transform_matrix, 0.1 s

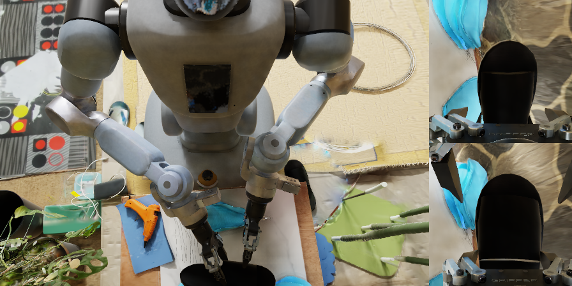R 455 44 538, 77 44 -45, 55 -11 83, 82. L 407 90 576, 81 -19 -56, 55 -11 83, 103. Camera 369 5 1441, -31 1 -95, 1 100 1
right matrix: -0.320 0.546 0.774 0.455 0.889 -0.109 0.445 0.044 0.327 0.831 -0.450 0.538; gripper: 0.082
left matrix: 0.215 0.549 0.808 0.407 0.976 -0.107 -0.188 0.090 -0.017 0.829 -0.559 0.576; gripper: 0.103

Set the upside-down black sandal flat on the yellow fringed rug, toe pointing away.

right matrix: -0.321 0.544 0.775 0.455 0.889 -0.109 0.445 0.044 0.327 0.832 -0.449 0.538; gripper: 0.041
left matrix: 0.224 0.555 0.801 0.428 0.974 -0.105 -0.199 0.088 -0.026 0.825 -0.564 0.564
